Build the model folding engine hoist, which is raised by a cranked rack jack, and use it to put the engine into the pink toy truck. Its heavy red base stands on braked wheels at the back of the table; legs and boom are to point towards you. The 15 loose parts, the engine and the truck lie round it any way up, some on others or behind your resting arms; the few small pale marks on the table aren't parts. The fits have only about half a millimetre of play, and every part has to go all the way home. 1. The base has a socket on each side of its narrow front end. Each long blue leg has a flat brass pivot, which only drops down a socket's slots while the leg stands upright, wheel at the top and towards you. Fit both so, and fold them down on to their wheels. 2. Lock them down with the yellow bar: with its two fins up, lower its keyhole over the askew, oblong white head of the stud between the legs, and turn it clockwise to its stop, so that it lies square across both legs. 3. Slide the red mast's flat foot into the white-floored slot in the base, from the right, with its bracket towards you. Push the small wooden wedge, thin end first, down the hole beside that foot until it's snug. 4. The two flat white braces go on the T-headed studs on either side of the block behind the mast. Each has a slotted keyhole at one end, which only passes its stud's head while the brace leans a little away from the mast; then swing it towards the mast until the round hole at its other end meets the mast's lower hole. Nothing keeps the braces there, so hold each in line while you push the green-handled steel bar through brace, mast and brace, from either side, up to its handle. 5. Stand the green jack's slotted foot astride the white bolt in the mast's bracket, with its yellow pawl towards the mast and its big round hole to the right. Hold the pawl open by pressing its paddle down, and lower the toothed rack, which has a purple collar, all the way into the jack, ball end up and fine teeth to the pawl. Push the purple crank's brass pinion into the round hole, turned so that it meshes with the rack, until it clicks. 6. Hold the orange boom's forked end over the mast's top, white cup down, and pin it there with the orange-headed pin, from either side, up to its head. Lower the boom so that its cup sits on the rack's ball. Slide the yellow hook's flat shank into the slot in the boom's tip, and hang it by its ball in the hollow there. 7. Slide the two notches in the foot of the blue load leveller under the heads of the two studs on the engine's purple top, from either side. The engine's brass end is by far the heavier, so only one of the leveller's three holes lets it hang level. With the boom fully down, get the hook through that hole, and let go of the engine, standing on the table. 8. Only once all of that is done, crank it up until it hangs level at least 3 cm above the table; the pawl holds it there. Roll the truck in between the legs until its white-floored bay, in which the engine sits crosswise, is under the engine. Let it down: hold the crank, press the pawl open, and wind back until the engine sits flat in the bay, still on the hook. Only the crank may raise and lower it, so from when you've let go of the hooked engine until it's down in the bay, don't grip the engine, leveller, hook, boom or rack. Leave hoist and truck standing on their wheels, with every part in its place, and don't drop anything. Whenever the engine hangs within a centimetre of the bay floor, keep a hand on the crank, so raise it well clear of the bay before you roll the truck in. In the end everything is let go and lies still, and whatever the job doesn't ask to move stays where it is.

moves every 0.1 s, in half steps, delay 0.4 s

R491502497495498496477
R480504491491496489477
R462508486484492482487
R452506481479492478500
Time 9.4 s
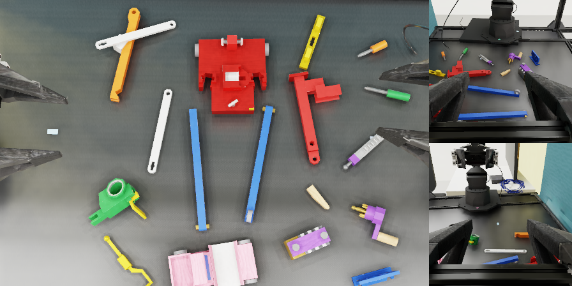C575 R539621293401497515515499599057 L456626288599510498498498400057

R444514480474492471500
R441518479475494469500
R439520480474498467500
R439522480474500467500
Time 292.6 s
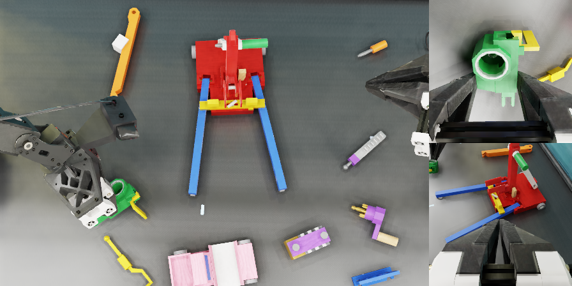C575 R543644307416546528531499595000 L455692278534590472546459421038

R477482479501488497540 L502468499
R463474465500480493537 L516446495496506498490
R451460453503474491517 L526432488492510498490
R459466462503480493505 L522446490492508498490
R457464456505478492500 L535452484488512496490
R454460451505478490500 L546452479483516497490
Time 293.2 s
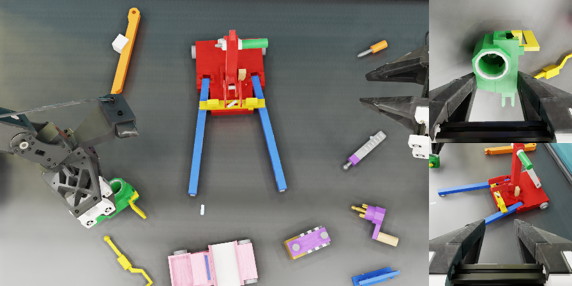C575 R542644306416548525528499596036 L455689277534590472546458422038

R451458446505476490500 L551454476481516496490
R449458440508476490500 L548458475481516496490
R449456440508476490500 L548456475478516493490
R448454436510476489500 L548456475478518493490
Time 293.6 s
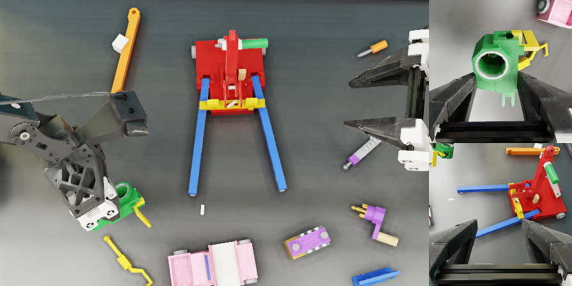C575 R535640299417554515516496599046 L460679273532587463539453421038

R453456435511480491500 L548454478477516491490
R453454432512482492500 L546454479479518490490
R455454431513482494500 L545454480480516487490
R457454430512484497500 L545452480480516487490
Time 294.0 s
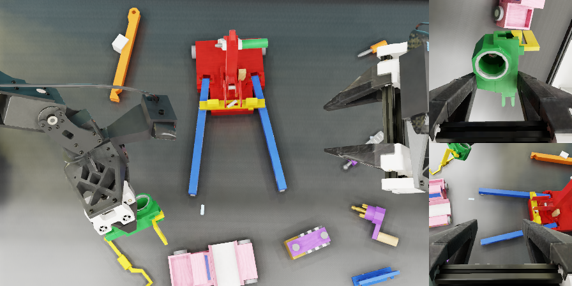C575 R527635289421561506501492600046 L468671268530581450528442423038

R457452430513486498500 L544452483479516485490
R460450431514486500500 L542452484479516485490
R463450429513488501500 L541450485479516483490
R464452426514490503500 L542444484478516481490
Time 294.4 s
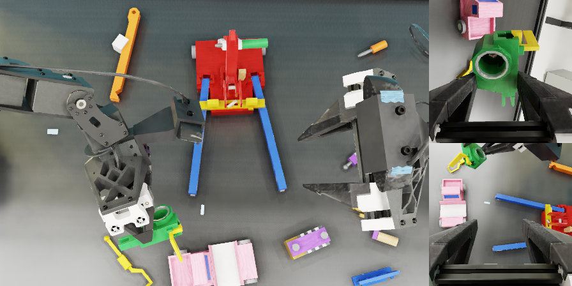C575 R519631278425567502490486599046 L475664263528573437515432428038

R473456437509492503500 L537450490481512482490
R472468449508494505500 L538444492479514478490
R468476461506496506500 L542438492476518475490
R478480474503498505500 L542432492474520471490
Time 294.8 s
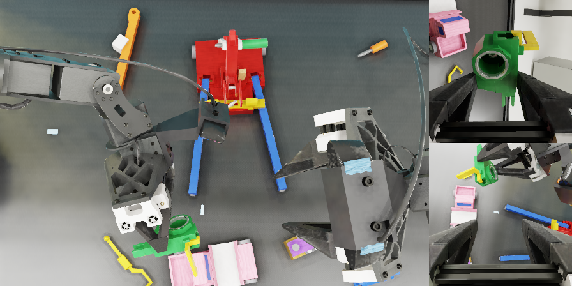C575 R512626266428569502483479596046 L481656260526563426501424435038

R490478485502498506500 L538434496475516473490
R498476494499500506500 L529450498481512479490
R499474496497500507500 L524454501482510480490
R499474496497500507500 L520460501485508481490
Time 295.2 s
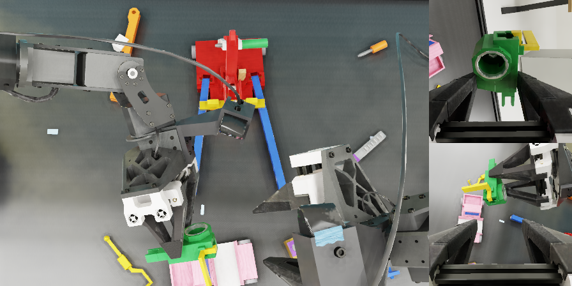C575 R507625258428570504480474594046 L487647257524550417484417446038

R499476496497500507500 L518462505486506483490
R501480494499498506500 L516468506488504486490
R502484496 L513470506490502488490
R501488497 L513474506491502489490
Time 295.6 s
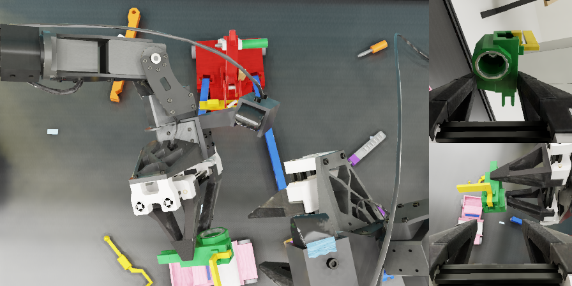C575 R506625257428569504480473594046 L491640255521539410470415457038

R500490500 L512474507491502489490
R500496500 L512472507490504488490
L513472508491504487490
L512480507493502490490
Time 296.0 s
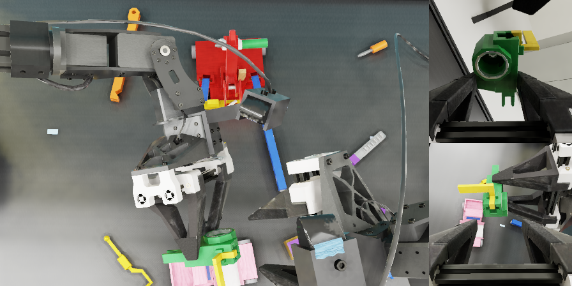C575 R506623257427568504480473594046 L493636255520533408463415462038

L509482506496498493490
L506486506495498496490
L505488508495498496490
L504486507497498495490
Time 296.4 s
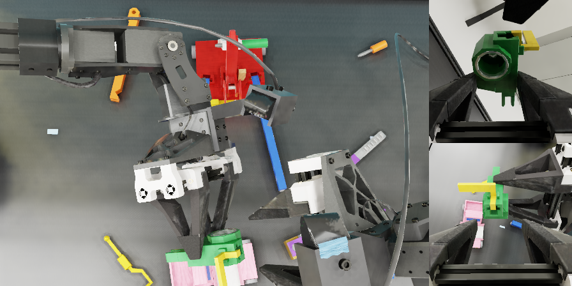C575 R506622257426568503480473594046 L494633255518529406458416466038

L504490507497498495490
L504492507
L503494505
L501494502
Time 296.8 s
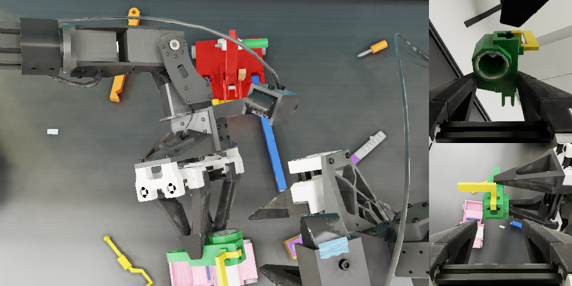C575 R506622257426568503480473594046 L494633255518528406457416467038

hold
hold
hold
hold
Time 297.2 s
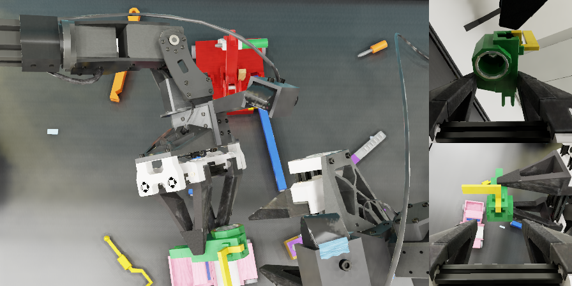C575 R506622257426567503480473594046 L495632256519526405456416468038

R491512504500502500500
R484524508
R485524510
R485530510
R483536511499504496500
R483532511
R486532512499504496500
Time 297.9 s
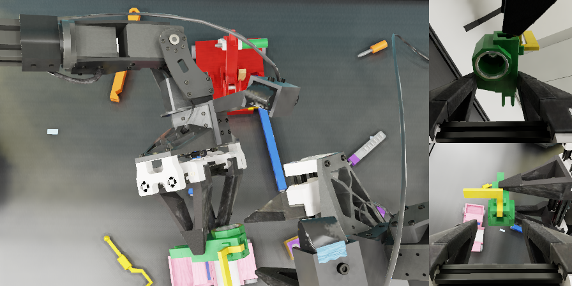C575 R505622256425566502479473594046 L495632256519526405456416468038

R489532512499504496500
R489530512499504496500
R492530513499504496500
R493528512501504494500
